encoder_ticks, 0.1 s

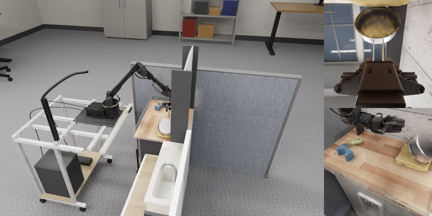R joints 22 47 2 -77 106 -44, 361 -9 109, 8 -100 4, 100 8 0, 19. Camera 586 -1053 821, -21 81 -55, 97 24 0
2294,2585,2066,1176,3250,1545,19

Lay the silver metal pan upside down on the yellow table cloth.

2329,2597,2039,1271,3191,1556,15
